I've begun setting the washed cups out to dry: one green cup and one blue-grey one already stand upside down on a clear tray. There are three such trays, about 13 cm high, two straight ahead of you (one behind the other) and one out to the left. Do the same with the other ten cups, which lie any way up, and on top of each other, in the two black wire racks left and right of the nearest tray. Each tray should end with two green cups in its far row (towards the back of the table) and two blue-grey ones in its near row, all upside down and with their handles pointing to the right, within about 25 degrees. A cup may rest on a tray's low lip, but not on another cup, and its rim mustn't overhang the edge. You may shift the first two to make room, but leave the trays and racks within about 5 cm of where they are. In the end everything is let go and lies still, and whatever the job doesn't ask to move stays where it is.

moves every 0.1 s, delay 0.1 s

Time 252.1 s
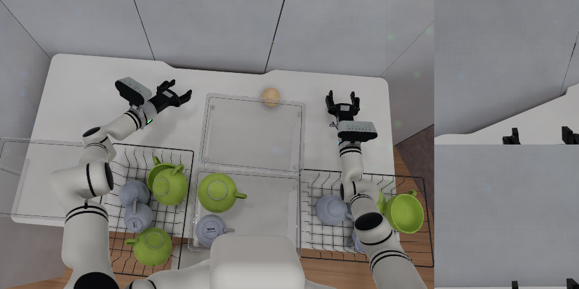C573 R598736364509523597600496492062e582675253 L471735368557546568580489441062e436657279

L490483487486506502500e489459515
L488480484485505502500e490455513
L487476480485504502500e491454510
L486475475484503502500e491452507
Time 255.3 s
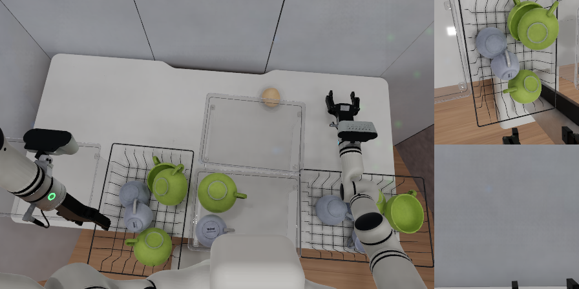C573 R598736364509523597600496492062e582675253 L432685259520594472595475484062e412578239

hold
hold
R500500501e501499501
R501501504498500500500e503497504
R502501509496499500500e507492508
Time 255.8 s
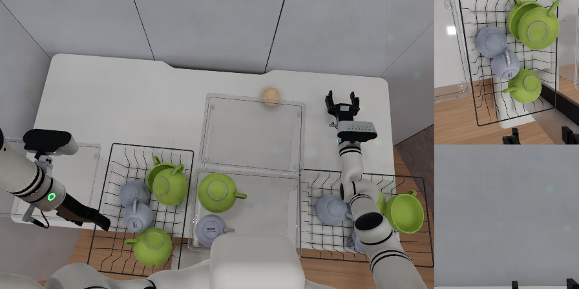C573 R598737364508524597600496492062e583674254 L432685259520594471596475484062e412578239

R504500514494499501500e509488512
R505499517493499500500e511484515
R506498518491498500500e513480518
R506497518489498500500e516473520
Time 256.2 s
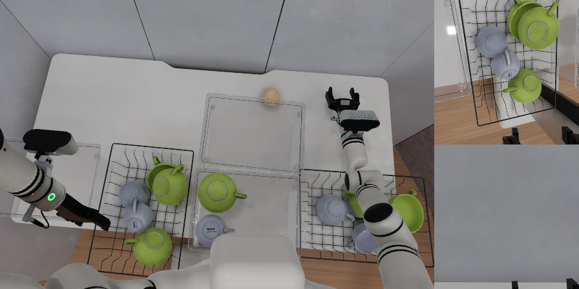C573 R599738369506534594600496495062e586669259 L432685259520594471596475484062e412578239

R510494517488499499500e517467522
R512490514486499498500e517462522
R514487509485500498500e518456521
R517482503484501498500e516451519
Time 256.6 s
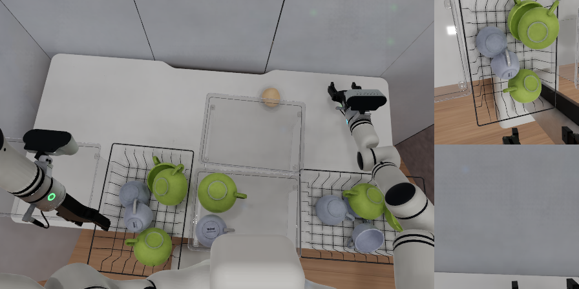C573 R602738373505552585600494497062e593656267 L432685259520594471596475484062e412578239

R519479494482501497500e514447517
R521474486482502496500e513442513
R523469477482504496500e510439508
R522465467481504496500e510438502
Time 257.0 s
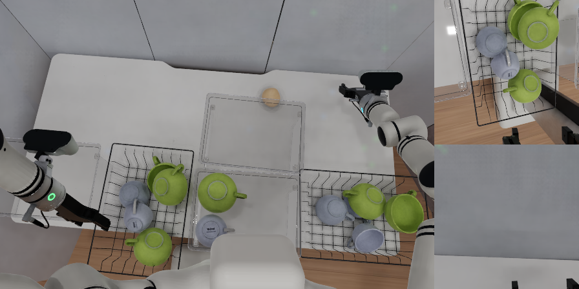C573 R609731366510576564599489496062e599632272 L432685259520594471596475484062e412578239

R520462456481505498500e509437495
R519459446481507499500e508438489
R515457438481507499500e506441483
R510457430481507499500e505444478
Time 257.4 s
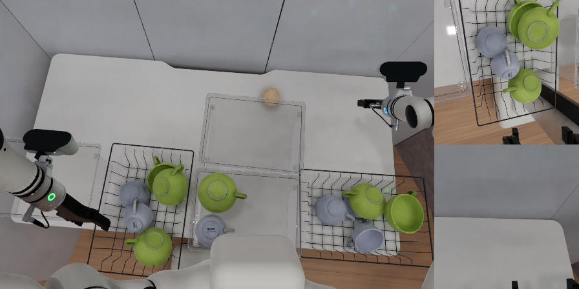C573 R616718342517591538599485492062e602609269 L432685259520594471596475484062e412578239

R504459424481508501500e505449473
R499460421481507502500e505455470
R494462420482506503500e506460467
R489464421484505504500e506466465
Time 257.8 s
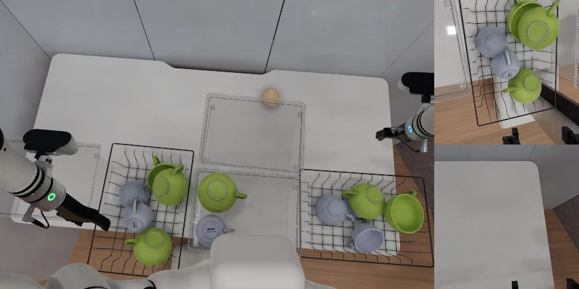C573 R616705312517598511598484487062e604592260 L432685259520594471596475484062e412578239

R487467423485504504500e506471465
R485470427485503504500e506478466
R483474434487503504500e506483469
R485478442489502504500e506487472
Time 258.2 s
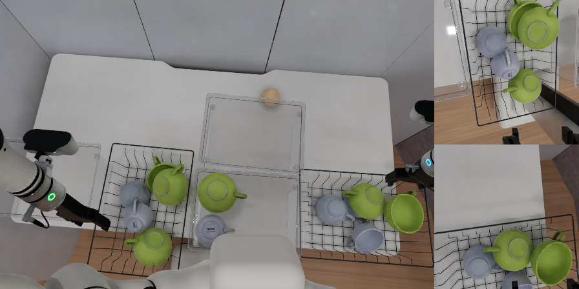C573 R611693280512598487598486486062e606581247 L432685259520594471596475484062e412578239

R486481451490501504500e505491475
R489485461492500504500e505494480
R492490472495500503500e503496485
R495494484497500502500e502497490
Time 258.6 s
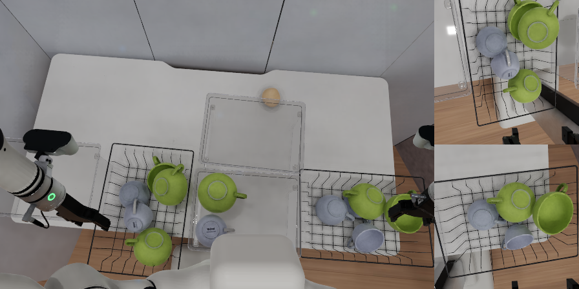C573 R606686259506596472598489486062e608577238 L432685259520594471596475484062e412578239

R497497495e501499496
hold
hold
hold
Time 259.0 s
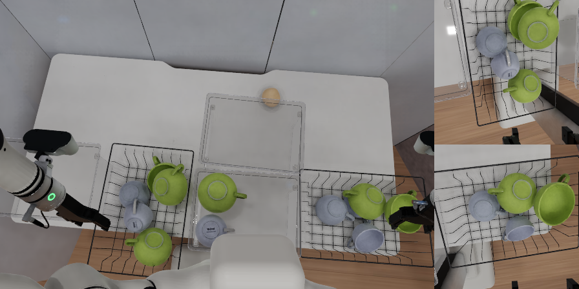C573 R605685258506596471599490487062e608577237 L432685259520594471596475484062e411578238

hold
L499497498502492500470
L498494496503484501470
L499493496504482500480
L500493497505482500495
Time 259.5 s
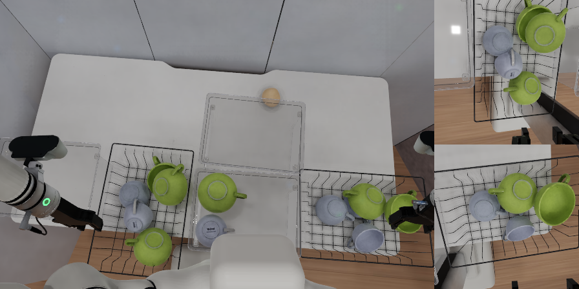C573 R605685258506596471599490487062e608577237 L432684258523595476597477499035e409580230

L499493496505482500500
L499492496505482500500
L498492496505481500500
L499493496505481500500
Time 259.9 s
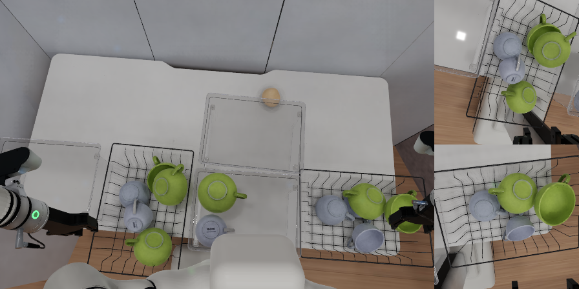C573 R605685258506596471599490487062e608577237 L431680256527596491593477527033e405587212

L500493496504481500500
L500492496503481500500
L500492497502481500500
L501492498502481500500
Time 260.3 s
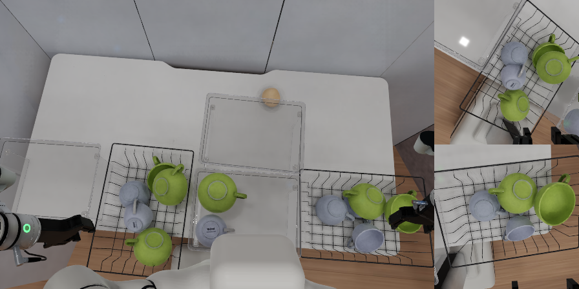C573 R605685258506596471599490487062e608577237 L431677255527596502584475549033e407591200

L503491499502481499500
L503491499502481499500
L504491499501481500500
L504492500501481500500
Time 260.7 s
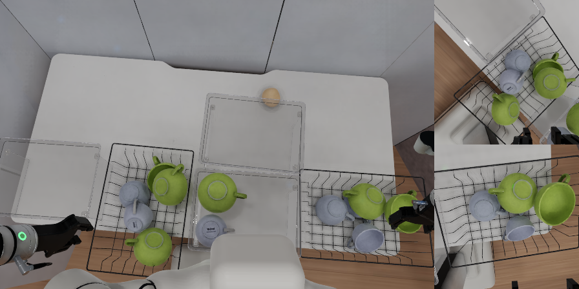C573 R605685258506596471599490487062e608577237 L432673254526596512566474570033e412593191

L506492502501482499500
L507492504500481499500
L508492506499481500500
L509493506498482500500
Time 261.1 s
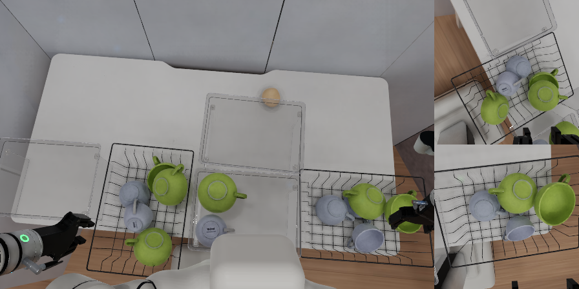C573 R605685258506596471599490487062e608577237 L435670256522596519543473586033e418591187

L511494508497482500500
L513495510496482500500
L514498512495483500500
L515500513495483500500
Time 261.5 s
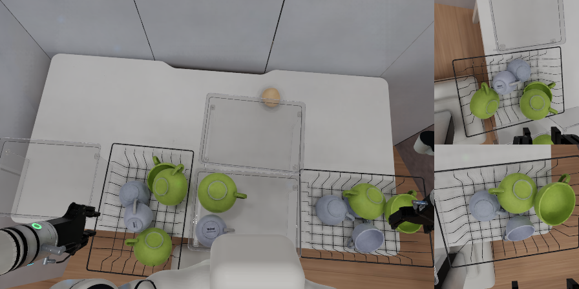C573 R605685258506596471599490487062e608577237 L440667261516597520513478597033e421583192

L517503516493484500500
L518506518492484500500
L520510521491485500500
L520513522490486500500
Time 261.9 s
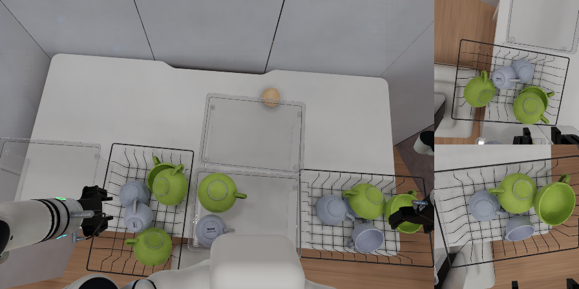C573 R605685258506596471599490487062e608577237 L446668268511598515489486598033e419577207

L520517523490487500500
L519520523490488499500
L517517516492494498500
L516518516493495498500
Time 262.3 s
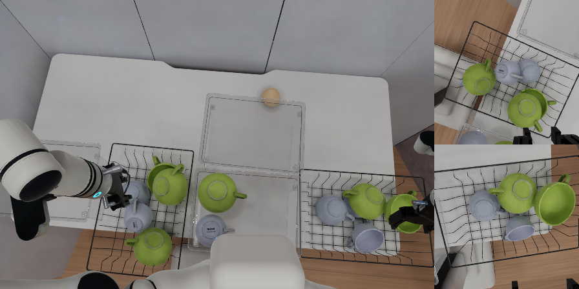C573 R605685258506596471599490487062e608577237 L453675278508600504467499594032e408583240

L516520522493492499500
L517520522492492499500
L516521521493493498500
L515523522493492498500
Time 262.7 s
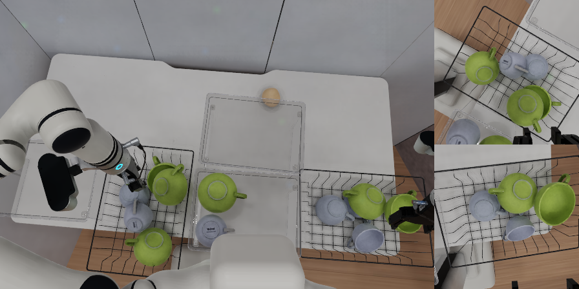C573 R605685258506596471599490487062e608577237 L457682286509600496456507589032e408593258

L514524523492490498500
L511515514495494499500
L510516514496495499500
L510521520494492498500
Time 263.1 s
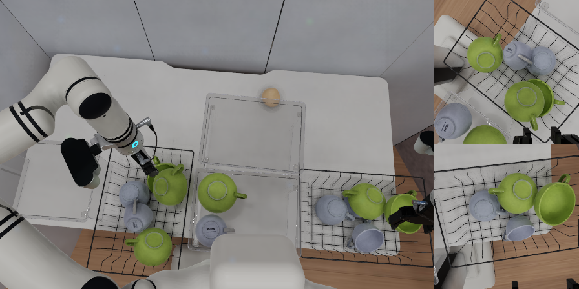C573 R605685258506596471599490487062e608577237 L461690294512599489446516582032e412602270

L512524522493491497500
L509517515495494498500
L508514512496495498500
L507513512497495498500
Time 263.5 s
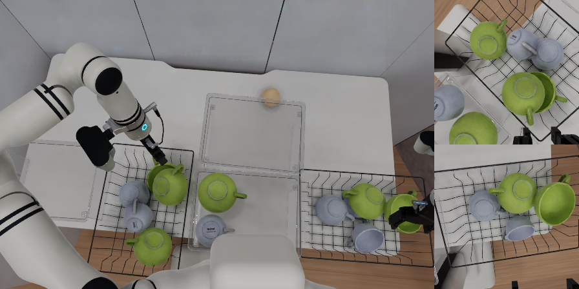C573 R605685258506596471599490487062e608577237 L464699302516597483437524574032e417609277

L507512510497496499500
L506510508497497499500
L505508507497497499500
L504507505498498499500
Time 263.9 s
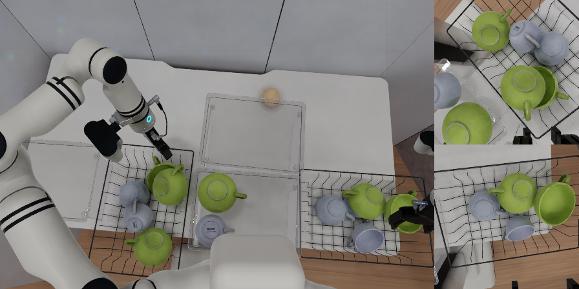C573 R605685258505596471599490487062e608577237 L466703305519596480433527569032e420613280

L504506505499498499500
L504505505499498499500
L504505505498498499500
L504505504
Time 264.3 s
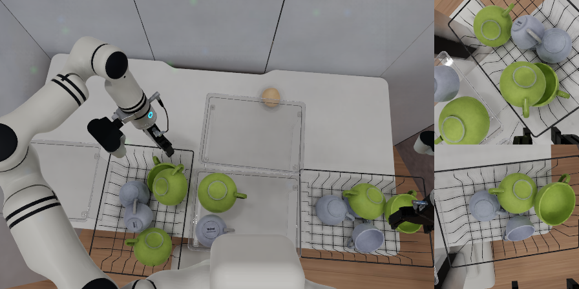C573 R605685258505596471599490487062e608577237 L467705308521595478431530566032e422616282

L503503502
L502501501
hold
hold
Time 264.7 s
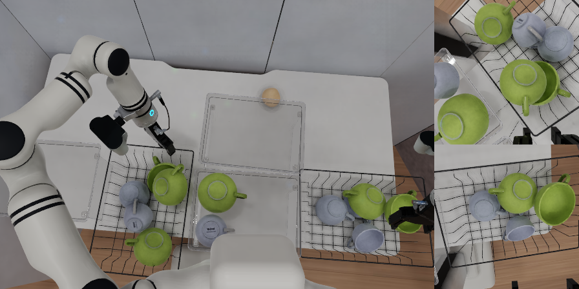C573 R605685258505596471599490487062e608577237 L467706309521595478431530566032e423617283

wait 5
L504515496
L507529492
L505529490
L505529491
